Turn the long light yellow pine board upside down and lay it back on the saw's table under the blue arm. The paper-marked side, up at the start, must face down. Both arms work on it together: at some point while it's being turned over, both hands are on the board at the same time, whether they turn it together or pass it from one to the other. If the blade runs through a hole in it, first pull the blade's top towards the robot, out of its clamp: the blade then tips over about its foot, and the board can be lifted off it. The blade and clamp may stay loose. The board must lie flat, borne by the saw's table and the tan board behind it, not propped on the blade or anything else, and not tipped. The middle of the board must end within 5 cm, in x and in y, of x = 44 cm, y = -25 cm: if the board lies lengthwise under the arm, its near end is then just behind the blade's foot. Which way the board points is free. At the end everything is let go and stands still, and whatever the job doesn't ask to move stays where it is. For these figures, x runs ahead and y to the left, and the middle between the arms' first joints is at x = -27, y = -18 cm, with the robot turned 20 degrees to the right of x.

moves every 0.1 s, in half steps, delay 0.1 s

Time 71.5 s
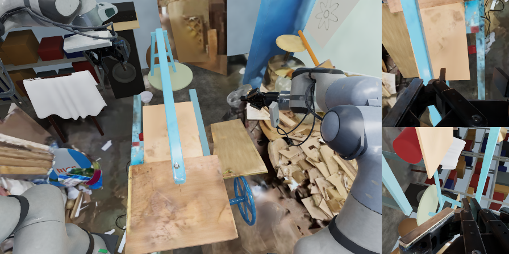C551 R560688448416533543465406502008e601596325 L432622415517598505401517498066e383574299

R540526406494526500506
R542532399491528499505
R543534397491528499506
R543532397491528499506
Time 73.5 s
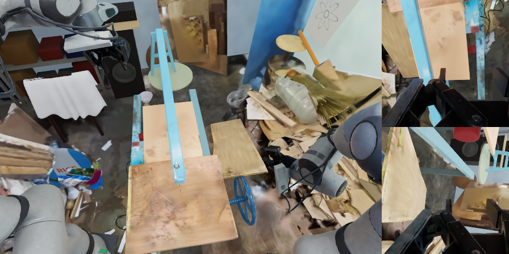C551 R582722390452550572473413542051e599580304 L432622415517598505401517498066e383574299

R521564418493526498505
R518568423495526497500
R516580430495524497500
R515590435495524497500
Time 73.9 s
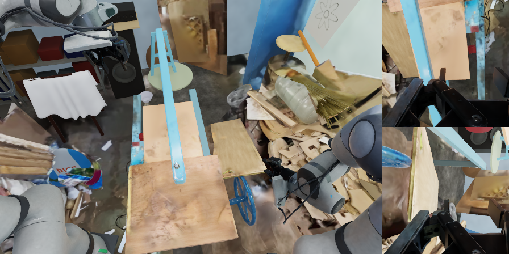C551 R584730379461554575477416549056e600582306 L432622415517598505401517498066e383574299

R515592441495522497500
R516572455495516497500
R515568466495514497505
R516558476497512497505
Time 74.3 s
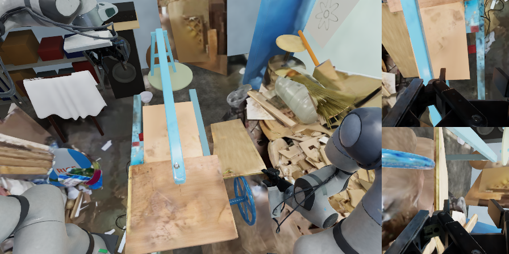C551 R584742372466556576481417553056e602587315 L432622415517598505401517498066e383574299

R514552485499512496505
R515550487501510496500
R514544490501508496500
R514540491498508494500
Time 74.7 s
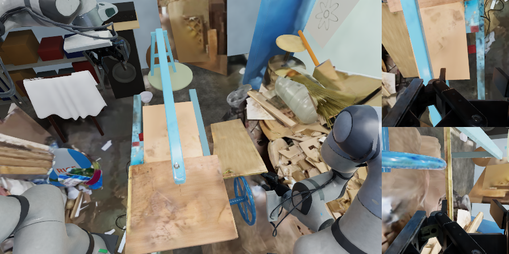C551 R584748370468556576483417554061e604592321 L432622415517598505401517498066e383574299

R515536493498508494500e521530527
R513532496500506494500e522528523
R511528495501506496500
R513530494501508496500
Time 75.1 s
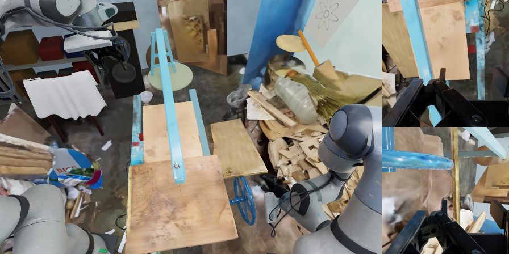C551 R584752370469557576483418554061e605596324 L432622415517598505401517498066e383574299

R513528494501508496500
R510522493501506496500
R510516493499506498500
R510512493501506497500
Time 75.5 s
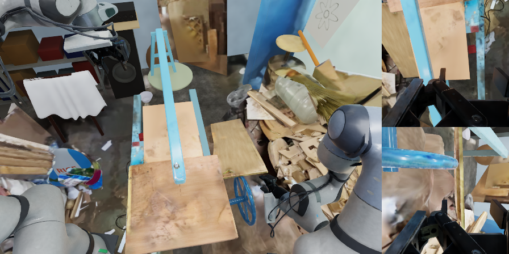C551 R584754371469557576483418555061e606598326 L432622415517598505401517498066e383574299

R510508493501506497500
R510508491501506497500
R512508490499506496500
R512508490499506496500
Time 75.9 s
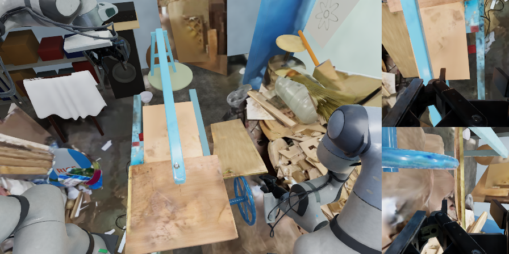C551 R584755371469557576483418554061e606599327 L432622415517598505401517498066e384574299

R512506490499506496500
R514512491501506496500
R519516494501506496500
R522520495501506496500
R526522496501506496500
R528524496501506496500
R528524496503506495500
R528524496503506495500e533526513
